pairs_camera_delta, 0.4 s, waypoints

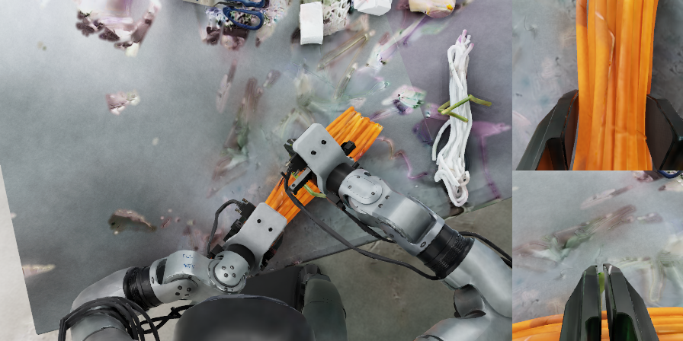R 56 -38 784, -59 -46 66, 70 -70 14, 3. L 19 86 828, 41 -41 82, 79 60 -9, 42. Camera 853, 0 -16 -99

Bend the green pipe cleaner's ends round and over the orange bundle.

R: position x=+10 y=+10 z=-4 rotation rx=+13.1 ry=-13.4 rz=-0.6 grip=-3 | L: position x=+0 y=+0 z=+0 rotation rx=+0.1 ry=-0.1 rz=+0.1 grip=-42
